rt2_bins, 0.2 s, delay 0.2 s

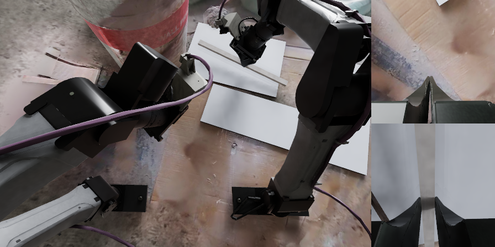R 455 -186 47, 18 28 -94, 88 -47 3, 18. L 191 57 161, 33 -37 -87, -75 -66 0, 0. Camera 55 1 591, 30 3 -95, 2 -100 -2

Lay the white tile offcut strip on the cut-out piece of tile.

0 129 128 129 128 127 129 85 128 128 128 128 128 128 255
